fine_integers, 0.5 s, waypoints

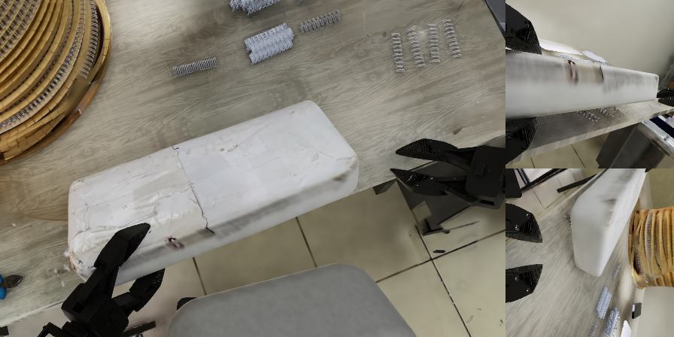R 381 -207 63, 32 82 -47, 93 -36 0, 29. L 245 186 102, 81 -49 -34, -46 -17 -87, 72. Camera 143 4 869, 27 4 -96, 1 -100 -4
38052,-20698,6261,-18827,-12937,-11321,2880,24528,18647,10206,-15086,17500,-15502,7193

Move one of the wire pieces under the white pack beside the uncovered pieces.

38033,-20676,6280,-18806,-12923,-11332,2760,30011,20750,14859,-19543,18466,-15028,4501
